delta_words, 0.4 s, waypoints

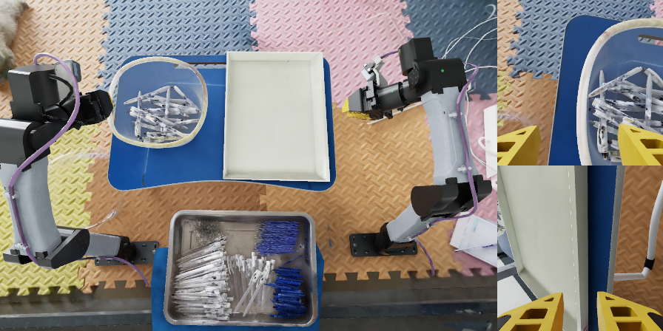R 233 770 340, -74 68 0, 68 74 -1, 18. L -371 676 325, 6 77 63, 98 -16 9, 49. Camera 833, -2 97 25, 100 3 0

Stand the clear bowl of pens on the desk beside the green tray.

R right 1 up 7 near 8 tipnear 1 ccw 1 tipleft 1 close 1 L down 5 near 2 tipnear 2 cw 1 tipright 1 open 1
